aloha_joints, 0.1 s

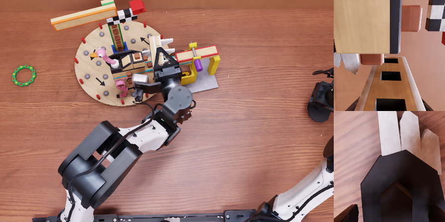R joints -34 121 86 -45 -2 -8, 357 -496 40, 15 -8 -99, -45 -89 0, 58. L joints -44 118 59 60 -58 -89, 449 20 203, 97 25 1, -1 -1 100, 31. Camera 48 24 895, 32 -2 -95, -3 -100 1
[-0.761, 2.059, 1.032, 1.039, -1.013, -1.546, 0.34, -0.600, 2.114, 1.503, -0.786, -0.028, -0.139, 0.64]

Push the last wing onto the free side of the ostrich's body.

[-0.761, 2.059, 1.032, 1.039, -1.013, -1.546, 0.00, -0.602, 2.114, 1.505, -0.785, -0.023, -0.148, 0.65]
